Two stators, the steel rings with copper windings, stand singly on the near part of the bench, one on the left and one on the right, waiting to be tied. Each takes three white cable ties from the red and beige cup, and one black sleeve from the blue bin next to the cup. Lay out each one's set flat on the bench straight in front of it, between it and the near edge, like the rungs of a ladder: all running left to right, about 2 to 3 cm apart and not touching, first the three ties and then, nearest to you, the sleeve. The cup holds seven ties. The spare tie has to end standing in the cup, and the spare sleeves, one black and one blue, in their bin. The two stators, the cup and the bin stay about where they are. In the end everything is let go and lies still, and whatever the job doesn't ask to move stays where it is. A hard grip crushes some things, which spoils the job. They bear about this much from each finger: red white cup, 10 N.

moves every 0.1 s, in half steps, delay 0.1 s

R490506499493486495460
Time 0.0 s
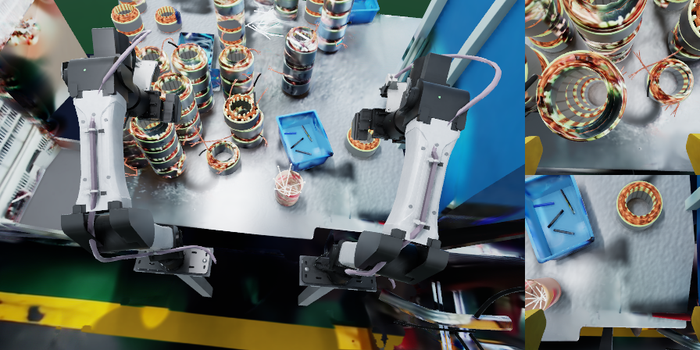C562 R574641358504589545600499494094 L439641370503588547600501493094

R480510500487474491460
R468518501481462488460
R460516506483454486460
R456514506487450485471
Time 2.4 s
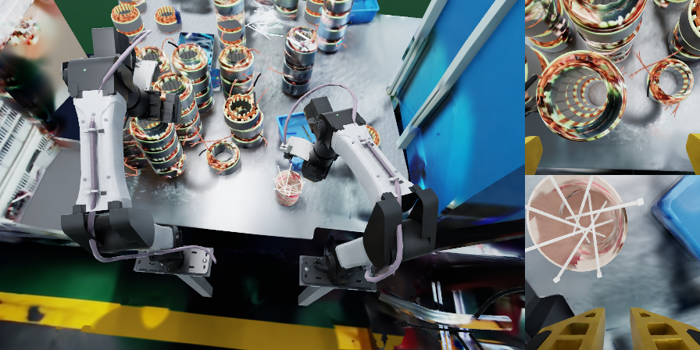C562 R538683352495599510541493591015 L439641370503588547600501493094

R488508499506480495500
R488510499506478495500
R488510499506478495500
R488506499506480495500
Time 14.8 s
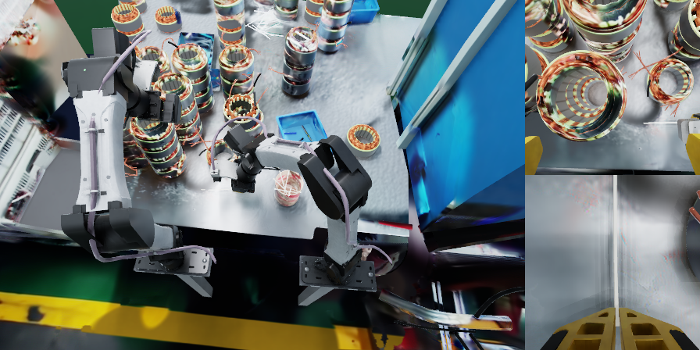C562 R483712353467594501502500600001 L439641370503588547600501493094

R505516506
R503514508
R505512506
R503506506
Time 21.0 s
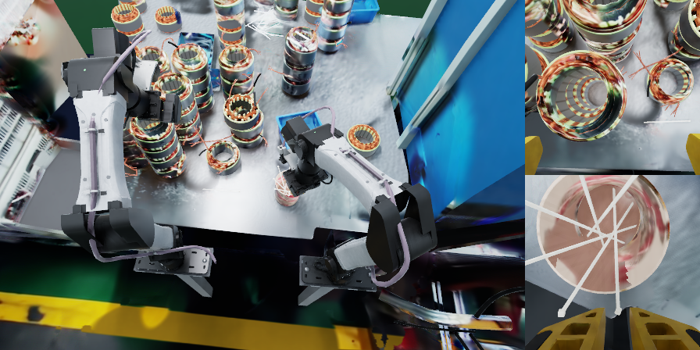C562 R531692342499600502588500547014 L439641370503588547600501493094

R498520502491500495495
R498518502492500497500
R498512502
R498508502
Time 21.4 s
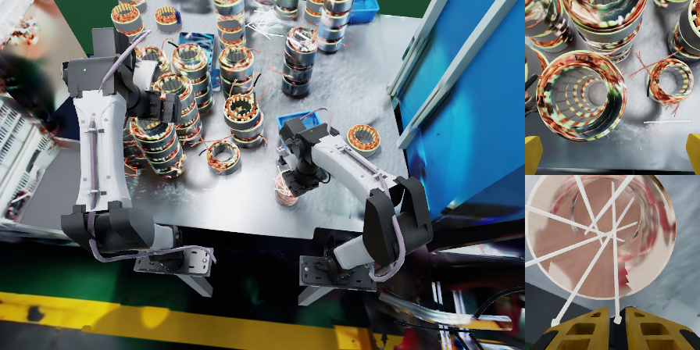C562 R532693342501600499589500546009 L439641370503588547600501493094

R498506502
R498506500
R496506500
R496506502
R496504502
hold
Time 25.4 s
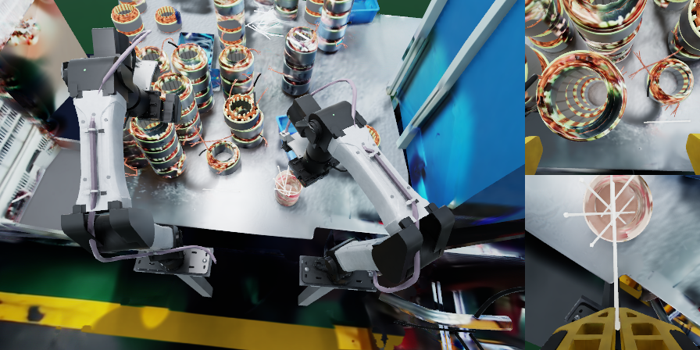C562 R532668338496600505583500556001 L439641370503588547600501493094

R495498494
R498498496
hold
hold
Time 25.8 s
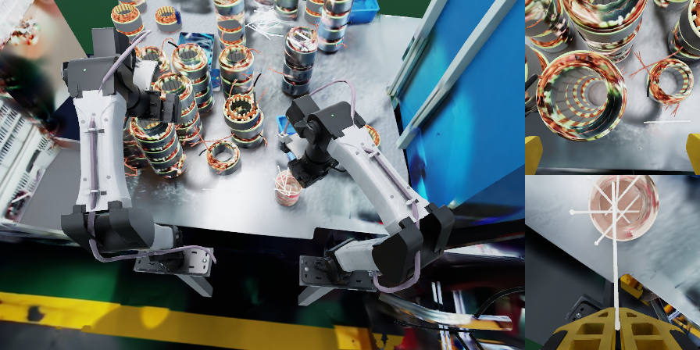C562 R531667337496600504582501557001 L439641370503588547600501493094

hold
R478490504500484504500
R455482508501468508500
R429488519499458512500
R420506523495454511500
R439514518493466507500
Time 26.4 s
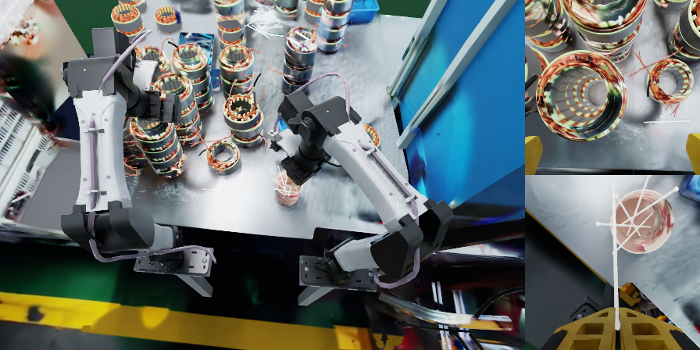C562 R522665338490599503570505571001 L439641370503588547600501493094

R438524522495466507500
R432528526497466508500
R430530527497468508500
R432540522497468508500
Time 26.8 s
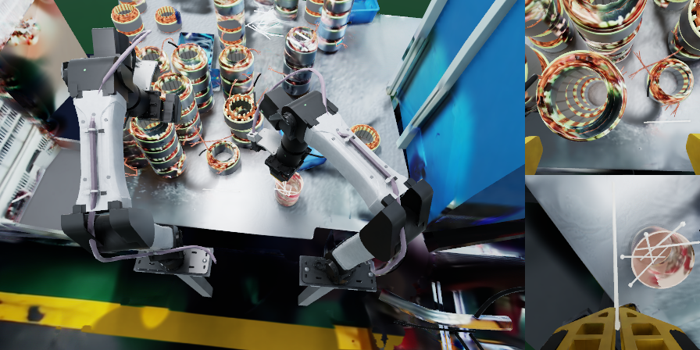C562 R512668342486599499556508582001 L439641370503588547600501493094

R430544523499466510500
R430548523499466510500
R431556518499466508500
R431562516501466508500
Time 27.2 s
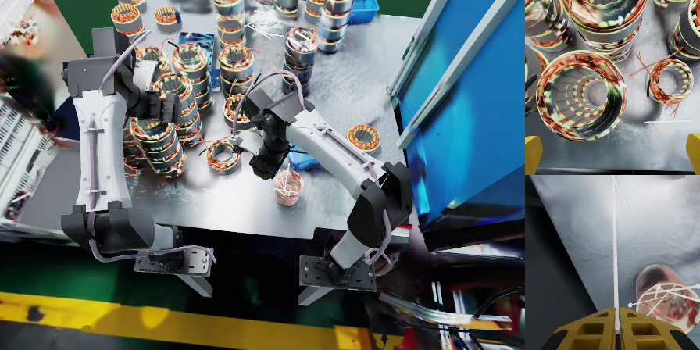C562 R501674346480598499541510591001 L439641370503588547600501493094

R435568512501466508500
R442580505501466506500
R450592499500466504500
R455594494502468504500
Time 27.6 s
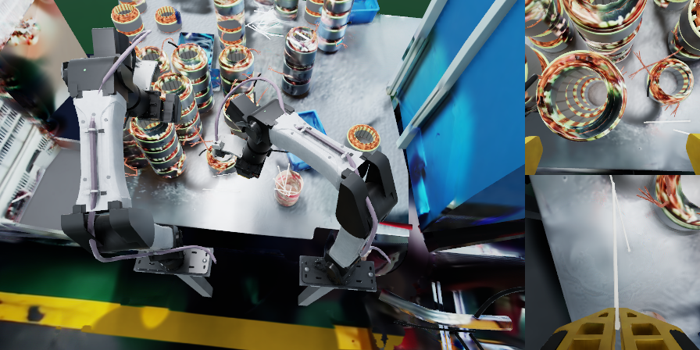C562 R488681350472596502524505597001 L439641370503588547600501493094

R463600491504468504500
R471606491507468505500
R483598488502474502500
R503598484496482496500
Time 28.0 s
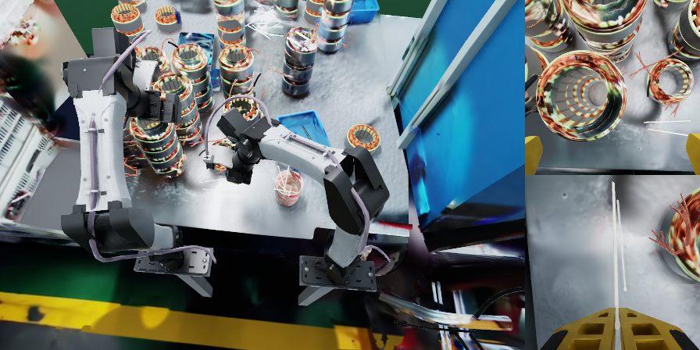C562 R481693351464593505508498600001 L439641370503588547600501493094

R512592483493490495500
R519588484491494493500
R519570484491498493500
R519562488491500493500
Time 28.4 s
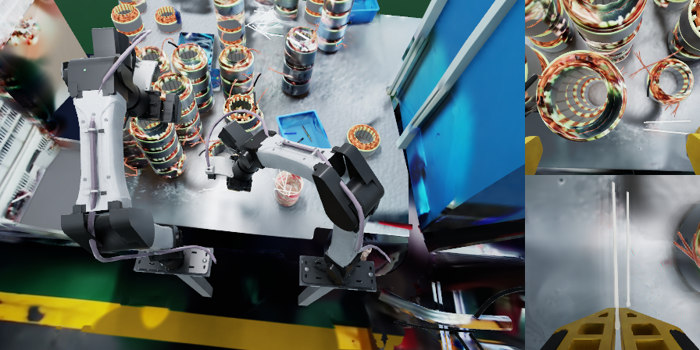C562 R481702350464593503503498600001 L439641370503588547600501493094

R517558490491500495500
R519560490491500493500
R521560488491502493500
R521556490491502493500
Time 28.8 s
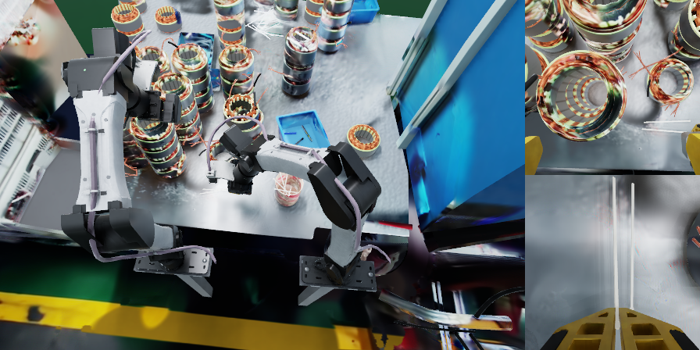C562 R481706349464593503502497600001 L439641370503588547600501493094

R521554490491502493500
R521554492491502495500
R521554490491502495500
R521548490491502493500
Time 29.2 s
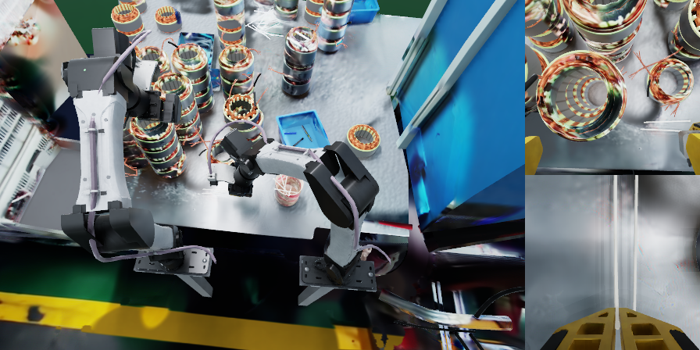C562 R481709349464593503502497600001 L439641370503588547600501493094

R521540490491502493500
R519536492491502495500
R519534492491504495500
R519534492491504495500
R519534492491504495500
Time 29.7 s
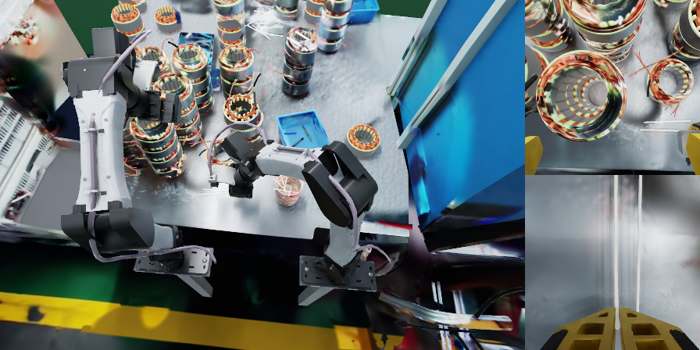C562 R481710348464593502501498600001 L439641370503588547600501493094

R518528494493504495500
R510516499
R504506502
hold
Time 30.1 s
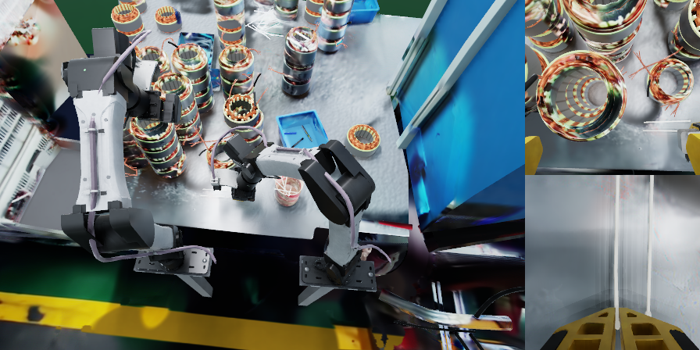C562 R483714348466594500502501600001 L439641370503588547600501493094

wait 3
R500500500500496500500
R500500502500490500500
R500500502500490500500
R498498502500492500500
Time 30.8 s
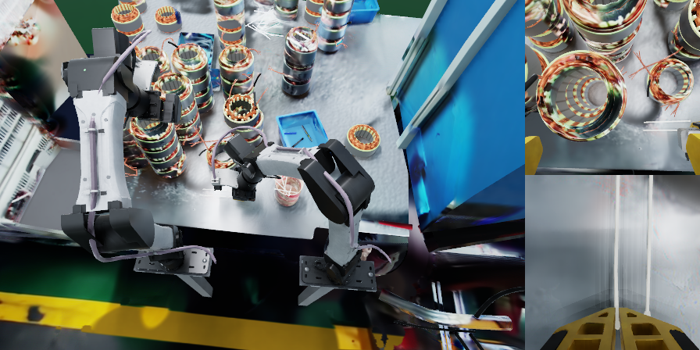C562 R484715348467594499501501600001 L439641370503588547600501493094

R496494502502494500514
R494492503502496500514
R494492503502496500510
R492490505
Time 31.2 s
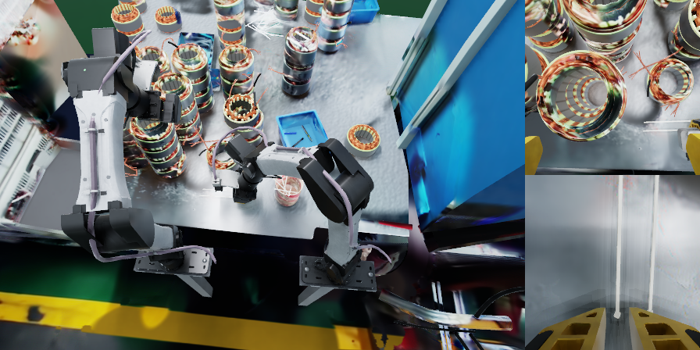C562 R485715347467595498500502600014 L439641370503588547600501493094

R491490507
R492492505
R492480505505498506500
R491468507507500507500
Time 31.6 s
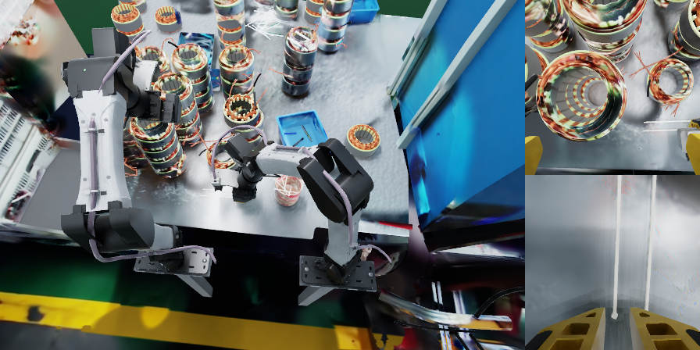C562 R484714348467594499499501600014 L439641370503588547600501493094

R497454508500514504500
R501440512494530501500
R507428515492544501500
R514422521492552499500
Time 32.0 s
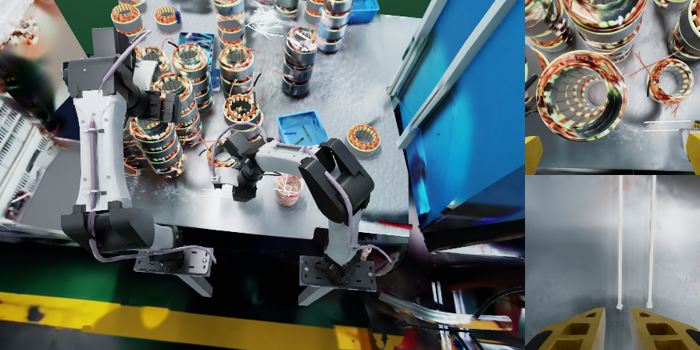C562 R485710347470595496507507600014 L439641370503588547600501493094

R526422522490556497500
R532426523492558497500
R536430521494560497500
R540430516494560497500
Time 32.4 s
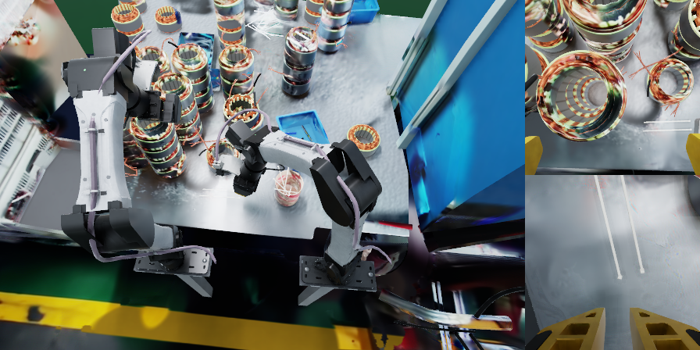C562 R489701349473596494532514594014 L439641370503588547600501493094

R541432514494560497500
R543434514496560496500
R543438510497562494500
R545440506497562494500
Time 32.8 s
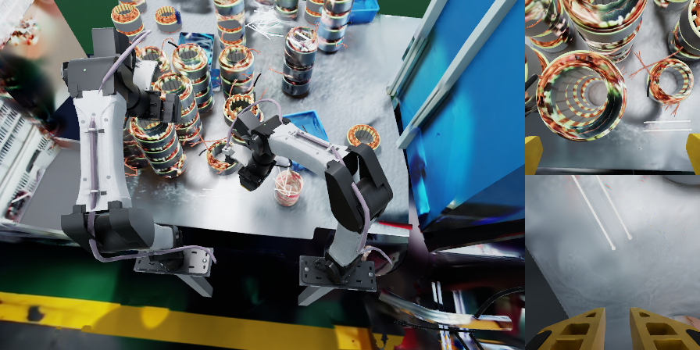C562 R496694348476597494557519580014 L439641370503588547600501493094

R547446504499562494500
R549450504499562494500
R550456501501562494500
R552462497499562494500
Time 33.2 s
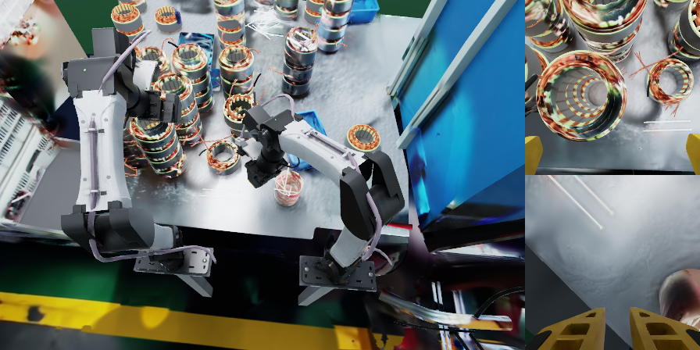C562 R503688347479598495577520560014 L439641370503588547600501493094

R556470493499562494500
R559480489497562492500
R561492482495562490500
R562500480493562489500
